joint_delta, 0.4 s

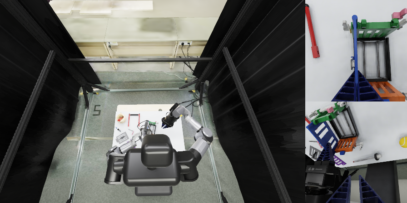R joints -51 -53 44 -92 -95 84 -23, 309 -115 235, -22 42 -88, -49 -83 -28, 16. L joints -19 22 -52 -109 -1 78 39, 322 43 99, 48 -11 -87, -21 -98 1, 4. Camera 40 -1 1440, 42 -1 -91, -2 -100 1

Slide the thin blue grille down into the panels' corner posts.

R500500500500500500500499 L501498494518493483497496
